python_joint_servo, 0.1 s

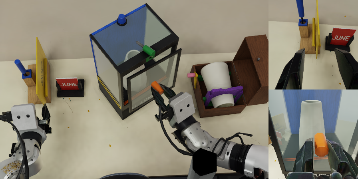R joints -63 -78 84 -29 68 -27 -32, 334 -85 174, 87 49 -7, 49 -87 1, 16. L joints -9 57 12 -38 -86 47 50, 313 226 129, 91 8 -41, 9 -100 1, 40. Camera -9 2 875, 44 -4 -90, -5 -100 1
right.servo_j([-1.093, -1.353, 1.459, -0.514, 1.192, -0.478, -0.552])
right.gripper.move(0.016)
left.servo_j([-0.152, 0.989, 0.218, -0.660, -1.495, 0.815, 0.879])
left.gripper.move(0.040)

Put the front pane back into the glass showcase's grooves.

right.servo_j([-1.125, -1.300, 1.449, -0.468, 1.229, -0.440, -0.561])
right.gripper.move(0.000)
